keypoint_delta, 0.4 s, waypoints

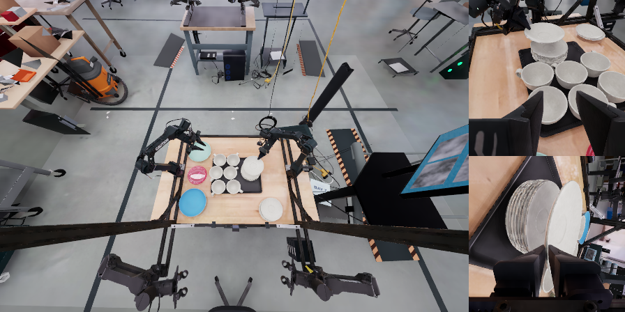R 189 932 397, -54 53 -65, -36 -84 -40, 3. L -218 814 432, 84 47 -27, -30 -2 -95, 32. Camera 1055, 0 91 41, 100 0 0

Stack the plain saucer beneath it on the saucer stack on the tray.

R498506496498496499501504503 L500500500498500495501500504
